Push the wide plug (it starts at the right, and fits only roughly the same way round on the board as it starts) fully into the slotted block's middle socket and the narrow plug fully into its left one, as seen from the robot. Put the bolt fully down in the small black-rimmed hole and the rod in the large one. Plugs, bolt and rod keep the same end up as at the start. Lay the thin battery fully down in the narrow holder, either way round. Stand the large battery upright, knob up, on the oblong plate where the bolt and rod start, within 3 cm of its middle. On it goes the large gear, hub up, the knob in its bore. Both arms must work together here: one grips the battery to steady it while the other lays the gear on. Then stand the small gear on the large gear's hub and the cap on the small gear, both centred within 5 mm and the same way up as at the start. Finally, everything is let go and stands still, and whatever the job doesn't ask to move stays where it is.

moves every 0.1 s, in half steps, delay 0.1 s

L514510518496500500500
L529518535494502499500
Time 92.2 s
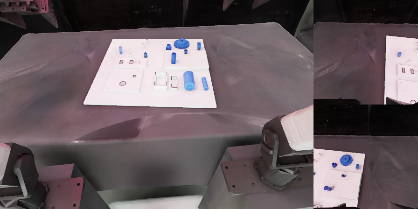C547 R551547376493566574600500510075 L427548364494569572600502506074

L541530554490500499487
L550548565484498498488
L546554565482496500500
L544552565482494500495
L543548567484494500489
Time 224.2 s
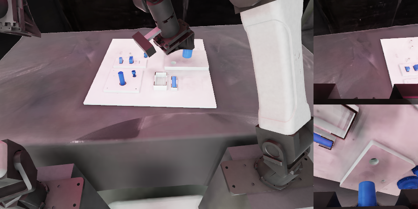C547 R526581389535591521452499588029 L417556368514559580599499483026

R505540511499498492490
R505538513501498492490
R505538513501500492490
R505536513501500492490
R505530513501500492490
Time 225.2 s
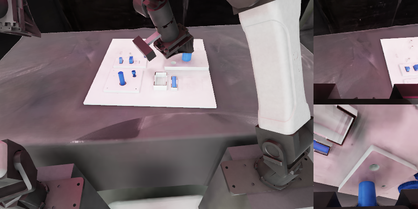C547 R526584389535591520452499588029 L417556368514559580599499483026

R505524511501500492490
R507524511501500492490
R507524511501500492490
R507524511501500492490
R505524511501500492490
R505524511501500492490
R505520509501500492490
R505516507501500494490
R505514507
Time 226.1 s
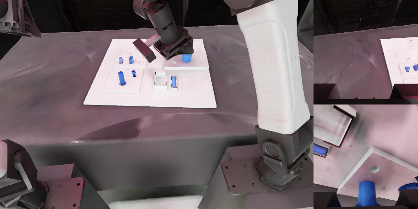C547 R526585390536591520452500588029 L417556368514559580599499483026

R505514507
R505514507
R505514507
R504514504
R502512502
R500512500
R500512500
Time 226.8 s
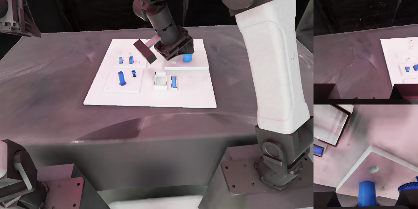C547 R527585390538590522452499588029 L417556368514559580599499483026

R498512498
R498512498
R498512498
R500512498
R498512498
R498512498
R498512498
R500506500
R502502500500500500490
R500502500500500500533
R500502500500500500533
R500504498500500500531
R500502498498500500510
hold
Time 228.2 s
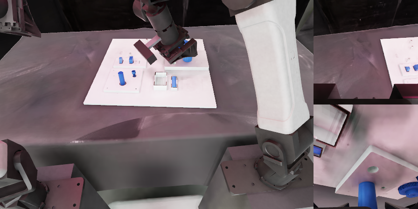C547 R527585391539590522452499587062 L417556368514559580599499483026

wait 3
R500470500504500502500 L526504503504506498500
R500444498506500503500 L552508503506510497500
R500416498510500505500 L574512504511514495506
R500386498514500505500 L590508505515516493506
R502364496517500508500 L588500509519514494500
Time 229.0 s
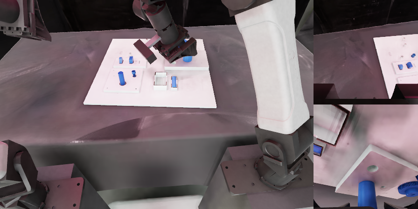C547 R527583391538590523452499587061 L427560368522558578597497475032

R505378492516500506500 L557490512519508496500
R507390493515504508500 L557490514521508494500
R507408493511508509500 L565492515521508494500
R506412497511512511500 L583498513521512492500
R507426493511512511500 L563494512517508494500
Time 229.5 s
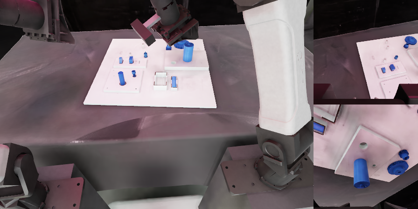C547 R526569393535589528452491587061 L440562368531552580594496466032

R507444491509516515500 L557492514519506494506
R511462489506522519500 L561490516521506494506
R509462493508526525500 L577498514521510492500
R507466495508522523500 L559496510517506494500
R505472494506524523500 L557496514517504492500
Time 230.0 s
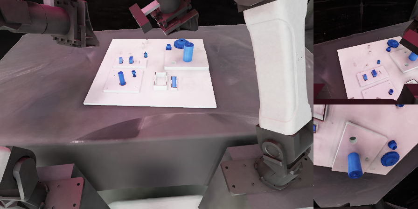C547 R526564394531590531461483590061 L455564369542545579589496456039

R501476494506524525500 L563500516517506492500
R500474500507528529500 L581508516517510492500
R502482498504522522500 L561512512513508493500
R500488498502524522500 L557512514513506493507
R498492498502524524500 L563510514515506491507
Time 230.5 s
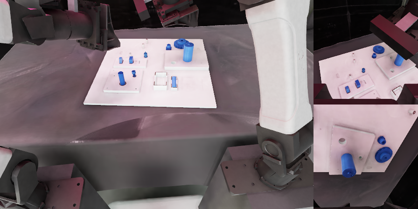C547 R526561396524591532476474593061 L469565370550536578585497447041

R496494502501528526500 L581512514517510490505
R498494498500522522500 L563512508511508491500
R498494500502522522500 L559508510513506491500
R498494498502524524500 L565502515515506491500
R496492504503528526500 L581508514517510490500
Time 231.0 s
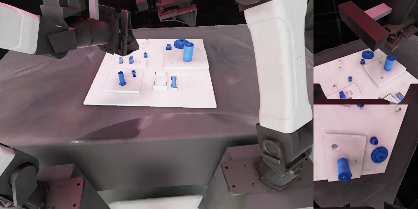C547 R526561397518593532491470595061 L483567371558529576580498440046

R496490504504522522500 L563510508511508491500
R496492504504522524500 L559504510513506491506
R494492503503524526500 L565498513517508490506
R493490509507528529500 L585502513517512488500
R493488511508522525500 L567500509513508489500
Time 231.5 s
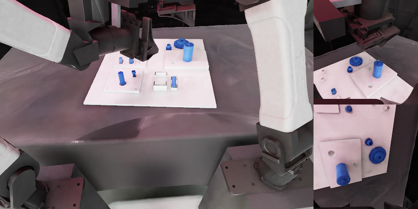C547 R527561398513594531505468594061 L496571371565524572574499433052

R490488515509526529495 L564494521515508487500
R486488521511530533495 L569484531522508486500
R486486521511526531500 L561482532520506486500
R485484525513530533500 L555496528515504489500
R485486525514534538500 L547500533513500491500
